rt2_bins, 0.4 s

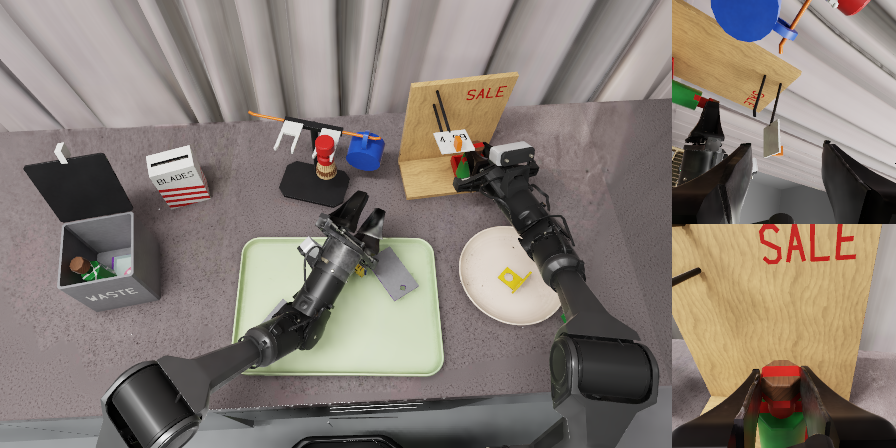R 534 -278 126, 94 27 -21, 26 -96 -8, 26. L 390 -63 180, 81 -54 21, 12 51 85, 49. Camera 17 -8 848, 46 0 -89, -3 -100 -2

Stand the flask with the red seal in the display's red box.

0 136 123 121 119 128 127 216 128 128 128 128 128 128 126
